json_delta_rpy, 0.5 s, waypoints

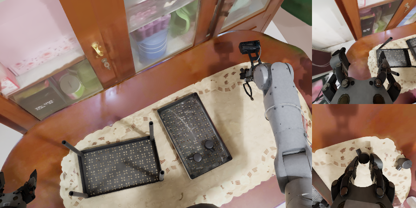R 486 -546 35, 40 -12 -91, -30 -95 0, 32. L 449 290 302, 80 -22 -55, -26 -96 0, 89. Camera 208 -12 1222, 26 -13 -96, -45 -89 0

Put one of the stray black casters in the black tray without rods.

{"right": {"position": {"x": -13.2, "y": 85.0, "z": 50.0}, "rotation": {"roll": 0.0, "pitch": -0.2, "yaw": 0.0}, "grip": 0.00}, "left": {"position": {"x": 0.2, "y": 0.9, "z": -0.2}, "grip": 0.75}}
